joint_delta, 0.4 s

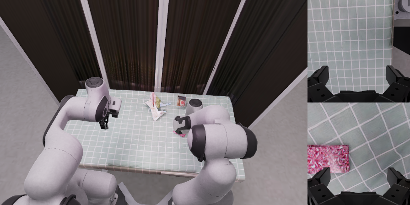R joints 6 8 -5 -148 -9 153 -10, 434 -247 71, -4 -8 -100, -43 -90 9, 85. L joints -1 -42 -1 -154 -1 113 45, 331 238 315, 2 0 -100, -100 3 -2, 85. Camera -143 -30 1227, 56 3 -83, 10 -99 3

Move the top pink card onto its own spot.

R508512492506491501507500
